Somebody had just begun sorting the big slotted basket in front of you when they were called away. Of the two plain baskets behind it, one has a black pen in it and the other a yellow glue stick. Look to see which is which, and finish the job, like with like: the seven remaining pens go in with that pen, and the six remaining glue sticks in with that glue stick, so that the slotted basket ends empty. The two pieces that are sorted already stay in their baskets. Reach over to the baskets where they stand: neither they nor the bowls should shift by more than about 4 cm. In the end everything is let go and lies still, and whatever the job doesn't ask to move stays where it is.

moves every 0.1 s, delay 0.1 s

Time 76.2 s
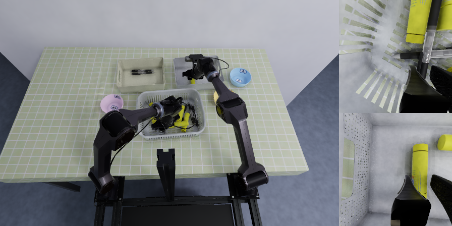C561 R524715429487592537599508514035 L481719351475597500585522549026

R512457487502484491500 L500507500
R518461484501484491500 L499504500
R522467481499483490500 L499502500
R524478479498484490500 L499501500499499499479
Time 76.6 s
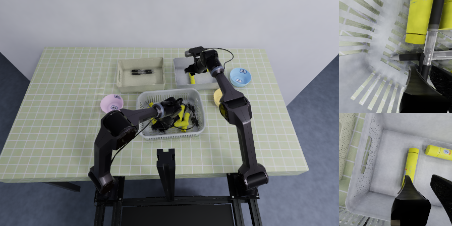C561 R526700426487591539595500531035 L481721351475597500585522548026

R525485478498485491500 L499500500499499499479
R522492480498488493500 L499500500499499499491
R519495483499490494500 L499499500499499499492
R513497489500493496500 L500495499499500499492
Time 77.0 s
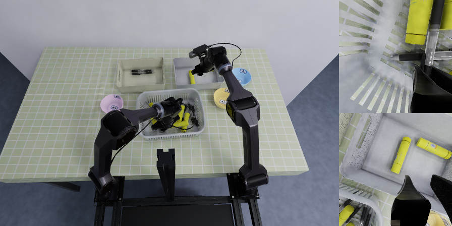C561 R533694420489593536589492545035 L481721351476597500585521549014

R508498493500495498500 L500491499499500499492
R505499497500497499500 L500479500501500498490
R503500498 L500467500503500496490
R502501499 L501458502505500492490
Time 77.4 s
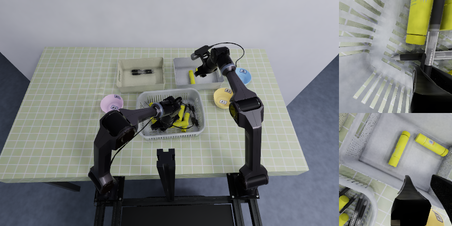C561 R536693418490593536586490550035 L481719351477597500585520549014

R502501499 L502457503506500490490
R502501499 L502465502505500492490
R501501499 L501471501504500493490
L501476500503500494490
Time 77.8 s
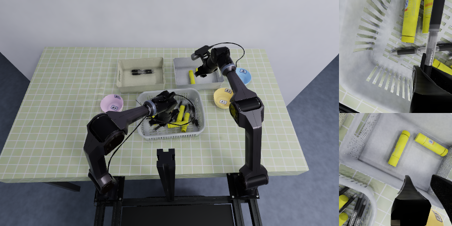C561 R536693418490593536586490550035 L482707352486599506586509549014

L500478500503501494490
L500480500503501494490
L500483500503501495490
L501486501502500496490
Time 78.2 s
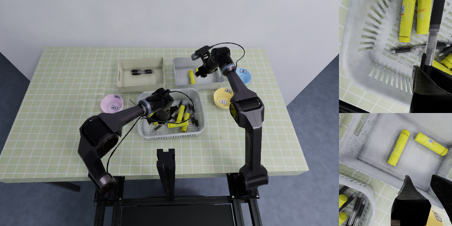C561 R536693418490593535586490550035 L482702352492599509587503549014

L501487501502500496490
L502487501502500496490
L502485501503501496490
L502487501503501496490
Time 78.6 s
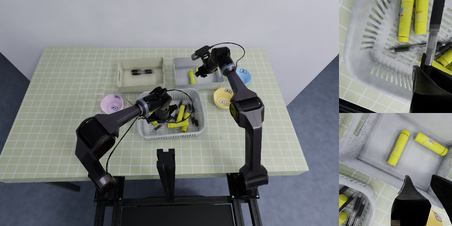C561 R536693418490593536586490550035 L482699352495599510587500549014

L502490501502500497490
L502493501
L501495501
L501495501
